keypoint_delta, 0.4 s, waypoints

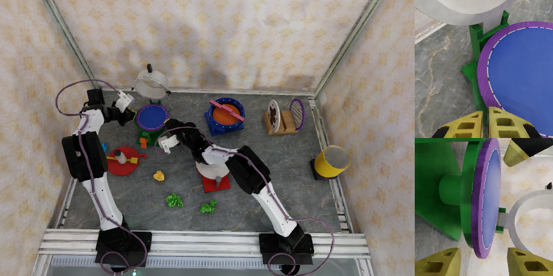R -161 904 585, -71 24 67, -18 -97 16, 33. L -315 903 647, 55 64 53, 70 -1 -72, 0. Camera 995, 2 87 50, 100 -2 0

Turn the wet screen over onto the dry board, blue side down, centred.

R501505499504515495499507501 L522498504502502494503502495
